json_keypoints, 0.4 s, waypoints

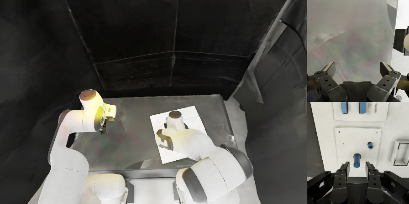R 262 -164 88, -20 -4 -98, 21 -98 -1, 32. L 331 248 311, 1 2 -100, -100 3 -1, 85. Camera -85 -27 1222, 52 -1 -85, -5 -100 -2
{"right": {"points": [285.2, -159.0, 205.4, 255.9, -138.0, 88.0, 267.1, -189.0, 87.7]}, "left": {"points": [329.3, 245.6, 431.3, 278.2, 249.3, 310.8, 383.1, 246.4, 311.9]}}

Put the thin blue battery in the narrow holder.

{"right": {"points": [292.4, -332.3, 225.1, 278.6, -307.2, 105.6, 288.1, -358.9, 105.2]}}
